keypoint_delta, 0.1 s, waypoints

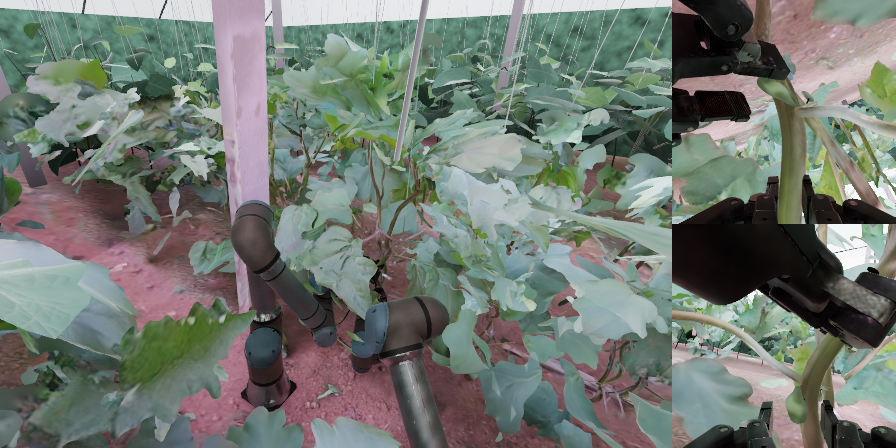R 140 844 1122, 17 -9 98, 97 -17 -18, 42. L 170 758 1140, 76 17 63, -53 -40 75, 21. Camera 1079, 0 45 89, 100 0 0

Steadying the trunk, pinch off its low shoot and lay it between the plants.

R500498506496501501504499499 L501501499512509483489492515
